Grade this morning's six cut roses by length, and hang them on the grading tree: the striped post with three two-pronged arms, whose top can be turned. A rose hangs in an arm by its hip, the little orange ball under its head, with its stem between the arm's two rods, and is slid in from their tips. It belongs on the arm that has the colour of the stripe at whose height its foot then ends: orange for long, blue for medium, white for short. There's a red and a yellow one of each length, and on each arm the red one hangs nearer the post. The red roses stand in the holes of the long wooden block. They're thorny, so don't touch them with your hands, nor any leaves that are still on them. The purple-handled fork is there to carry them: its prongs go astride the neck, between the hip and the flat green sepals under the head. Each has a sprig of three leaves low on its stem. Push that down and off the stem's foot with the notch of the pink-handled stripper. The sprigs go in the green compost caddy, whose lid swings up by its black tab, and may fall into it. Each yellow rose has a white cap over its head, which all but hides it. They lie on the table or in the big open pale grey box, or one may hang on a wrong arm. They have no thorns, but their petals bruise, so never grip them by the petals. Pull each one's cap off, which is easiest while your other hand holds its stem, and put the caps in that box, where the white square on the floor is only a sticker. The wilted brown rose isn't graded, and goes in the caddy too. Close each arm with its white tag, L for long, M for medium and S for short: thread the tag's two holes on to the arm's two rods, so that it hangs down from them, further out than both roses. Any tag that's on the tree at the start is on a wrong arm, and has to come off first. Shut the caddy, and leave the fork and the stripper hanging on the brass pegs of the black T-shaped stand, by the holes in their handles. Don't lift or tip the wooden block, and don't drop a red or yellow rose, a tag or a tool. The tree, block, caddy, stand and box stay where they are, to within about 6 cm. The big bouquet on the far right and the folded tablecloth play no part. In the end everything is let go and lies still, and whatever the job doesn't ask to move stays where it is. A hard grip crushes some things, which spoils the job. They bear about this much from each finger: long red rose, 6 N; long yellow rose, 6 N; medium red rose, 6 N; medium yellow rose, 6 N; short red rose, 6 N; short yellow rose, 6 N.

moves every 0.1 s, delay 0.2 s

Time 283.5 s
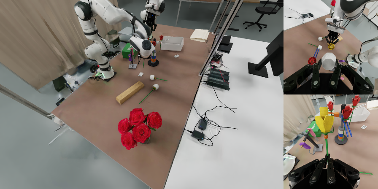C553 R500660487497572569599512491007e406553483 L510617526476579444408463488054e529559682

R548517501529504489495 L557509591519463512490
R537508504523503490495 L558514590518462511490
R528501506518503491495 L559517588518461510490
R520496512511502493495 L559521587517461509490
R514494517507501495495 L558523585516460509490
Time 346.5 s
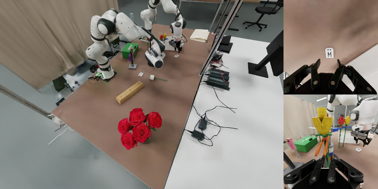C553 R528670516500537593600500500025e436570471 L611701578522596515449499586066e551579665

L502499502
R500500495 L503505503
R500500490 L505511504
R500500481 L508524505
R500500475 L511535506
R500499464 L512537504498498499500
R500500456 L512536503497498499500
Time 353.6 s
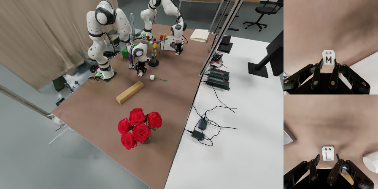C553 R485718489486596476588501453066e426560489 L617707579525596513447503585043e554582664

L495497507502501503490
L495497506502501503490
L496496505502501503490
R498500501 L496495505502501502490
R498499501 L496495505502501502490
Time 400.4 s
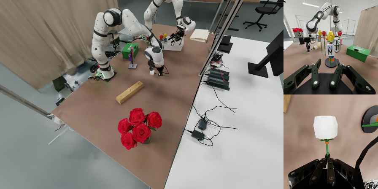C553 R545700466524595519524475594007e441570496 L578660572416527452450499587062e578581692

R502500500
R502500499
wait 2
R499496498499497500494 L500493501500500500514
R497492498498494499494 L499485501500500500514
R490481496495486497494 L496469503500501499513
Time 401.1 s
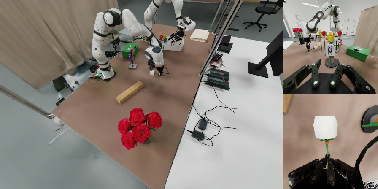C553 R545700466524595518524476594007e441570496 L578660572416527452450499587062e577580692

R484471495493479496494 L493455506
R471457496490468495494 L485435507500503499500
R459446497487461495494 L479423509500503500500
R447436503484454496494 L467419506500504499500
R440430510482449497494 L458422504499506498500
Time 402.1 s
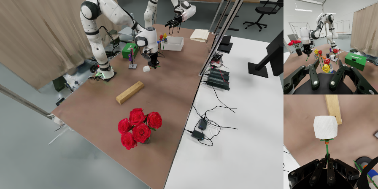C553 R522668462515599495442513580007e407553488 L558619570413527458459511591076e559563697

R437441550481445510494 L416482496512512488500
R440446555483446511494 L420490498514512486500
R442450558484447512494 L426497500515513484500
R445456562487449512495 L438500501513512485500
R447460565490450512495 L449500500512512486500
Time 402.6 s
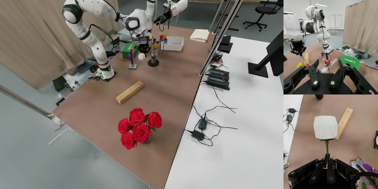C553 R499645477509597477403514522007e377551479 L524611568412540476477506597076e545557695

R451466569494451511495 L464501499509510488500
R453471573497451510495 L474501498508509490500
R456478581502452509495 L485501497506507493500
R457482585506453508495 L493500495505506496500
R461488589508453506495 L501499494504504498500
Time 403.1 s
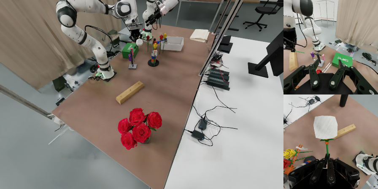C553 R481631502511595470408498462007e365555472 L503612571417556494492498600076e539556692

R464493590510453504495 L505498493504502499500
R470500592511454501495 L507497493504501500500
R476506595512454499495 L507496494503501500500
R484513590510456497495 L507496494503501500500
R489517585508458497495 L506496494503501500500
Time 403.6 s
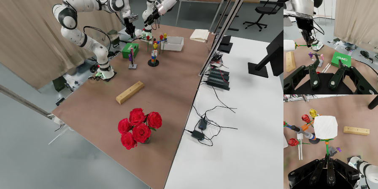C553 R469627533518597486443498418007e364557466 L500613571418558497495497600076e539557691

R496521574505463497495 L506495494503501500500
R502524566503467498495 L506495494503501500500
R506524554501473499495 L506495494503501500500
R508523546500477500495 L506496494503501500500
R507518535500483501495 L506496494503501500500
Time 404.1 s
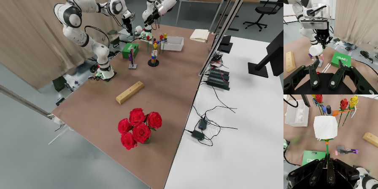C553 R466633559526597502486505401007e370555466 L500613571418558497495497600076e539557691

R506512528500487501495 L506495495503501500500
R504504522501491501495 L505495496
R503499518502493501495 L505495496
R502497516503494501495 L505496496
R501497515503495501495 L505496496
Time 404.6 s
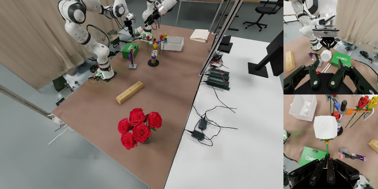C553 R468639566525597502501502400007e376552473 L501613571419558498494496600076e540557690

R501498515503496501495 L504496496
R500498515503496501495 L504496496
R500498515503496501495 L504496496
R500498515503496501495 L504496496
R500498515503496501495 L503497497
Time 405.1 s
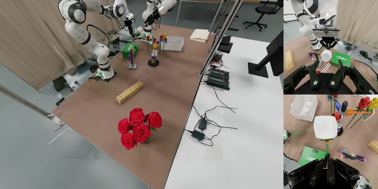C553 R468639566525597502502502400007e376552473 L501613571419559499495495600076e540558690

R500498515503496501495 L502498498
R500499513503497501495
R501500509
R501501505 L498500502
R500500503 L498500502
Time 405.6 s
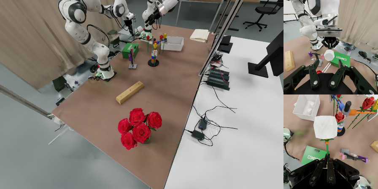C553 R468639569525597505504504400007e376552473 L502612569418558500495494600076e543559688

R500500502 L499500502
R500500502
hold
hold
hold
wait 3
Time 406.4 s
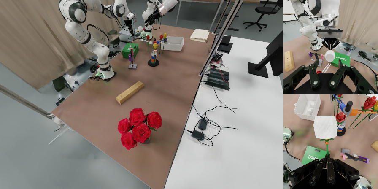C553 R468639569525597506505505400007e377552474 L502612569418557500496494600076e543559688

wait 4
L497503502502499499500
L495506502504497499500
L489512502509493500500
L484518502513490500500
L482520501512490500489
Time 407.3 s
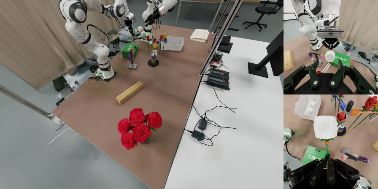C553 R468639570524597506505505400007e377552474 L501612570418558500494491599076e542559688

L482519499510491500489
L483517498506493500490
L484515497503494501500
L484514497500495501500
L483513497499496501500
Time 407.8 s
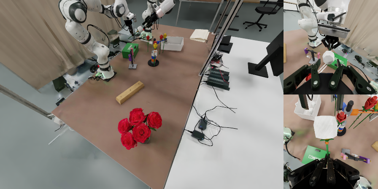C553 R468639570524597506505505400007e377552474 L496618571419558503487477596065e541559687

L484510497499496502500
L485508496499497502500
L489505496499497502500
L492503495499496502500
L494501495498496502500
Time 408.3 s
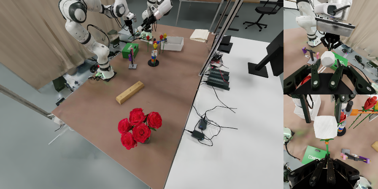C553 R468639570525597506505505400007e377552474 L491622571420559503486476596065e540559687

L495501495498496502500
L495500496499496502500
L495500496499497503500
L495500496499497503500
L495501496499497503500
L495501496499497503500
L495501496499497503500
L495500496499497503500
L495500496499497503500
L496501497499497502500
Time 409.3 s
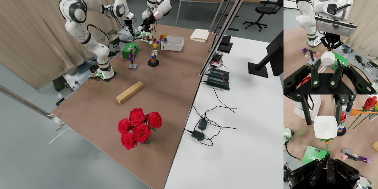C553 R468639570525597506505505400007e377552474 L491622571420559503486476596065e540559687

L497501497499497502500
L497500497498497502500
L497500497498498501500
L498500498
L498500498
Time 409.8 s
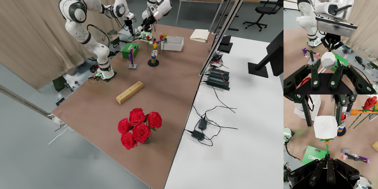C553 R468639570525597506505505400007e377552474 L490622571419558502485476596065e540559687

L498500498
L498501498
L498501498
L498501498
L498500499
L498500499
L498500499
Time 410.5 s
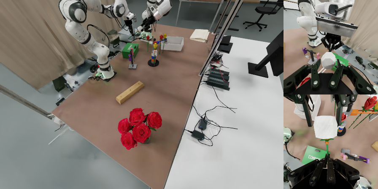C553 R468639570525597506505505400007e377552474 L490623570419559502485476596065e539559687

L498500498
L498500497
L499500498
L499500498
hold
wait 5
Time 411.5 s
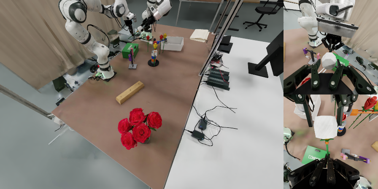C553 R468639570525597506505505400007e377552474 L490622570419558501484476596065e539558687

hold
hold
hold
hold
L500500500500500500460
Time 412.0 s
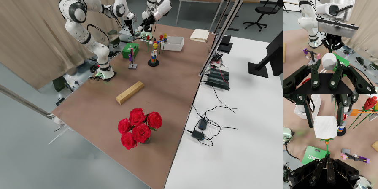C553 R468639570525597506505505400007e377552474 L489622570418558500484477596065e539558688

L500500500501499500460
L501500500501499500460
L501500500501500500460
L501500500500500500460
L501500500500500500460
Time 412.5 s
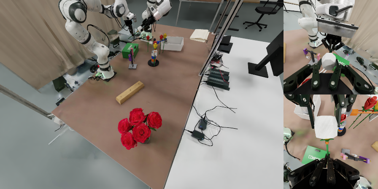C553 R468639570525597506505505400007e377552474 L489622570418558500484477596054e539558688

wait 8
L502499500
L503498500
L504497500
L506496500
L508495501
L509494501
L511492501
L513491501
R498500500 L515489501
R498501500 L516488501
R497501500 L518486501
R497501500 L518485501
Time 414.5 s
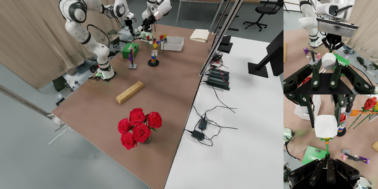C553 R469638570525597506505505400007e377552474 L491622570419558499483478596054e539558688

R497501500 L524481501
R498500500 L527478502
L524480503
L520483503
L513489503
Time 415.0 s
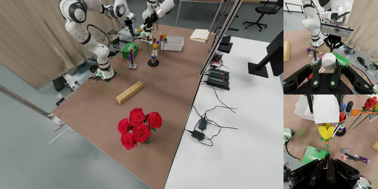C553 R469639570525597506505505400007e376552474 L497618569419558498482479596054e539558689

L507494503502502500490
L504497503502502500490
L503498503503503500490
L503498503503503500490
L503498503503502500490
L504498503502502500490
L504498503502502500490
L504498503502502500490
L504498503502502500490
L504498503502502500490
L504498502502502500490
L503499501
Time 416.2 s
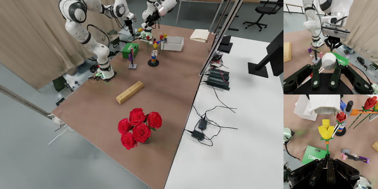C553 R468639570525597506505505400007e376552474 L501615570418558498482479596054e540558689

hold
hold
L500501498
L500501498
L500500498
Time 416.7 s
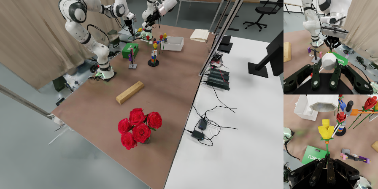C553 R468639570525597506505505400007e376552474 L502614570419558499483479596054e540558689

L500500497
L500500497
L500500497
L499500497
L499500498
L499500497
L500500498
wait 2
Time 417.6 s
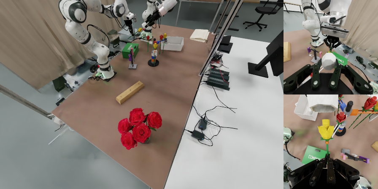C553 R468639570524597506505505400007e376552474 L501614570419558499484478596054e541558689

hold
hold
hold
hold
hold
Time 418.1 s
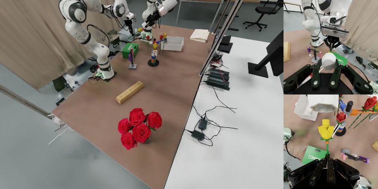C553 R468639570524597506505505400007e376552474 L502614570419558500484478596054e541559688

hold
hold
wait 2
R500504501498501498495 L503501502503498499490
R501508502497503496495 L506502504505496498490
R503518505494507489495 L514505510511492497490
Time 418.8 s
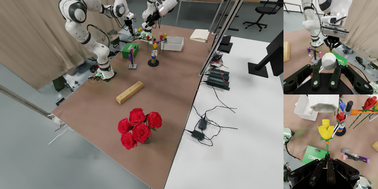C553 R468639570524597506505505400007e376552474 L502614570418558500484477596054e542559688

R506528507490511483495 L521508516517487495490
R509538512487515475495 L532513525525480492490
R512545517485518470495 L540517533531474489490
R513546519485520466495 L548522542537467486490
R513546520486520464495 L553526549541462483490
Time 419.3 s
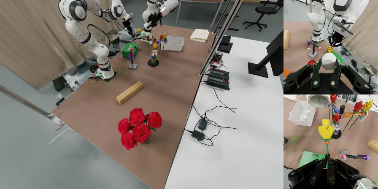C553 R467643571541591492490496401007e376551480 L508616573420560501470458585054e542559689

R515541518487519464495 L556530554542458482490
R517535519489517464495 L556531556541455481490
R519531519492513469495 L556533556540453481490
R520531518494511473495 L556533557539451482490
R521528515496507481495 L556534556536449482490
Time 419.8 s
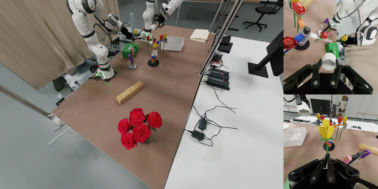C553 R469654573574556462459492409007e385550504 L530626587431572502431433528054e537555696

R519524512496505486495 L556535555534448482490
R519518507497502492495 L557536554532447482490
R519512502498500496495 L557537553530446481490
R520509498 L557537553528444481490
R521507495 L557537553526443481490
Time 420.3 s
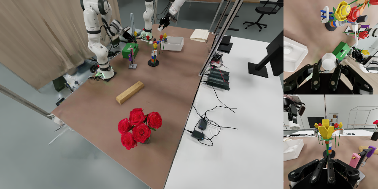C553 R476661575580535451448499415007e401556522 L552638605445584503427454448054e531552702

R519508495499497501495 L556538554524442482490
R516510495500497502495 L556538555522442481490
R511511498500496503495 L556539556520441482490
R508511500500496503495 L556539556518441482490
R505511502500495503495 L556539556516440482490
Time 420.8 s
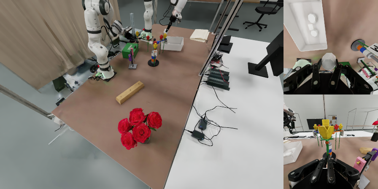C553 R482660573580532449446500416007e403557522 L575653620462593502481494402054e527551706

R504511502500495503495 L556539556514440482490
R504511502500495503495 L552537554511443482490
R504510501499496503495 L549536553510445483490
R504510501499496503495 L543533548507450485490
R504510501499496503495 L539530544505455487490
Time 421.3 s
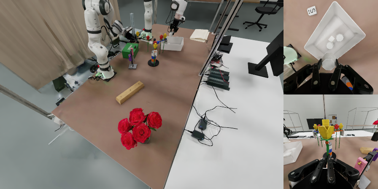C553 R482661573580533449446500416007e403557522 L597669637480598500555511418054e528551707

R504510501499496503495 L534528537503462489490
R504510501499496503495 L530526533502466490490
R503509500499496502495 L524523526501473492490
R502507499499497502495 L519519523500478493490
R500505500 L514515519500484495490
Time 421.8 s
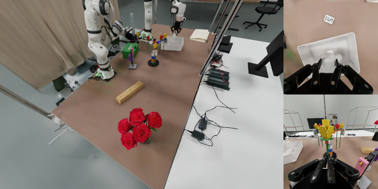C553 R483662573580534451448500415007e403557522 L611680649494600501591505459054e531551708

R499502501 L511511517500488495490
R498501502 L507507514500492496490
R499501502 L504505512500495497490
R499501502 L502503511500497497490
R499501502 L502503511500498497490
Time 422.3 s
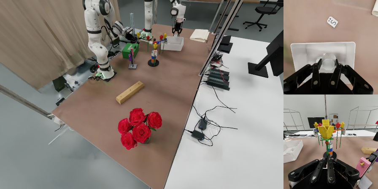C553 R483663572580534451448499414007e404557522 L616684652498600500597502476054e535551708

R498501502 L502502511
R498501502 L502503511
L502503512
L502503511
L502503511
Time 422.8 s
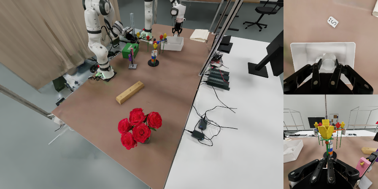C553 R483663573581534452449499414007e404557522 L616684652498600500597502477054e535551708

L502503511
L501503511
L501503511
L500502511
L500501509
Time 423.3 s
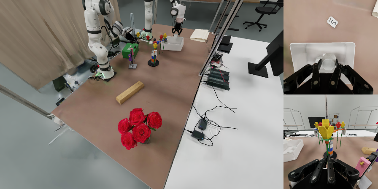C553 R483663573581535452449499414007e404557522 L616684652498600500597502477054e535551708

L500500508
L500500508
L500500508
L500500508
L500499507
L499498506
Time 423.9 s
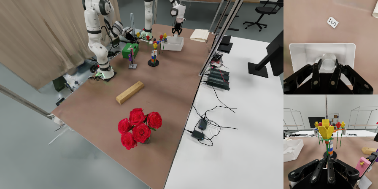C553 R483663573581535452449499414007e404557522 L616685653499600500597501478054e535551708

L499496504
L499496502
L499495502
L498495502
L498495502
L498495502
L498495502
L498495502
L498495502
L498496502
L498497501
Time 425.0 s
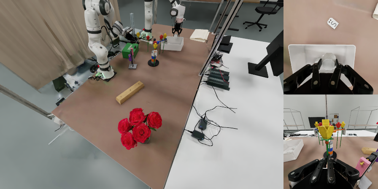C553 R483663573581535452450499414007e404557522 L617685654499600500598501478054e535551708

L499499501
hold
hold
hold
hold
